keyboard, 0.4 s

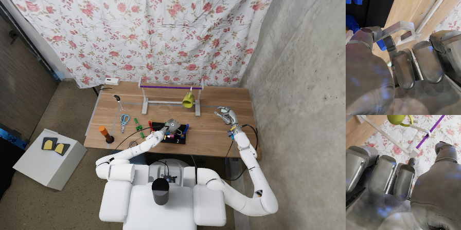R 307 1072 667, -84 28 46, -53 -30 -79, 43, tips -65 -135 238, -61 -188 238, -29 -143 139, -8 -144 135, 11 -149 126. L 34 1315 651, 8 92 38, 46 -37 81, 2, tips -57 160 215, -58 172 217, -33 154 124, -12 156 120, 8 162 113. Camera 1420, 0 86 51, 100 0 0

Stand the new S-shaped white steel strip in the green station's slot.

R> z2 L> a12 r16 w15 i10 e9 j9 x2
